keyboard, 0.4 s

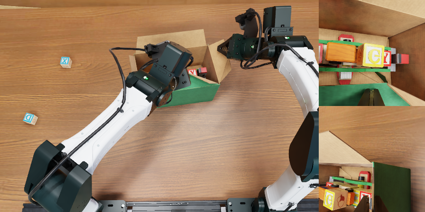R 178 709 428, -59 69 42, 79 58 17, 3. L 38 702 341, 25 79 55, 91 -38 14, 0. Camera 882, -1 94 33, 100 1 0

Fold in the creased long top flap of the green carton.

R> x3 L> a4 f16 s1 k1 j1
